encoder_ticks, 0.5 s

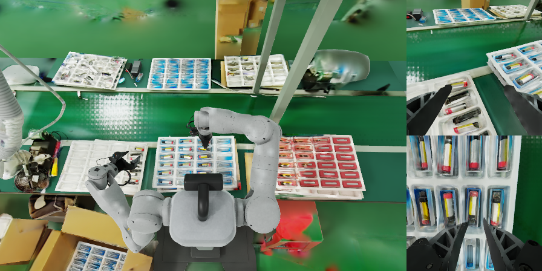R joints 21 -82 -41 -82 68 46 42, 430 -2 135, 0 0 -100, 100 -1 0, 28. L joints 105 -75 -140 -112 16 37 -83, 355 395 148, 73 -34 -59, -38 -92 6, 82. Camera -145 -16 1280, 48 2 -88, 1 -100 -2
2287,1117,1579,1111,2826,2571,2523,28,3239,1196,455,779,2226,2468,1108,82

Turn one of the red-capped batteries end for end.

2265,1113,1580,1114,2839,2579,2494,14,3239,1196,455,779,2226,2468,1108,82
